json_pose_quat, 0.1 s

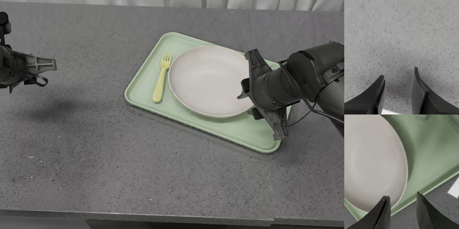R 401 -121 124, 42 18 -89, -82 -35 -45, 27. L 443 324 139, 57 13 -81, 21 -98 -1, 29. Camera 12 15 638, 57 2 -82, 4 -100 0
{"right": {"position": [0.401, -0.121, 0.124], "rotation": [0.195, -0.811, 0.537, -0.127], "gripper": 0.027}, "left": {"position": [0.443, 0.324, 0.139], "rotation": [0.035, -0.947, -0.101, -0.303], "gripper": 0.029}}

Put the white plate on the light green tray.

{"right": {"position": [0.400, -0.122, 0.128], "rotation": [0.197, -0.809, 0.539, -0.127], "gripper": 0.028}, "left": {"rotation": [0.036, -0.947, -0.101, -0.302], "gripper": 0.030}}
